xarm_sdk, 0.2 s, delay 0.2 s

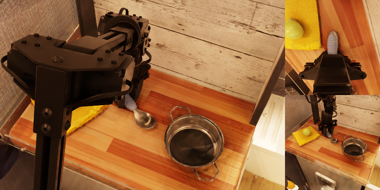R 345 74 16, -16 6 -98, 89 -41 -17, 21. Camera -6 -124 605, 51 24 -82, 42 -91 0
arm.set_servo_cartesian([344.9, 74.2, 16.1, -170.1, 0.5, 65.3])
arm.set_gripper_position(366)

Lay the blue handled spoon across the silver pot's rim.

arm.set_servo_cartesian([341.6, 63.4, 63.4, -169.6, 0.8, 65.2])
arm.set_gripper_position(129)
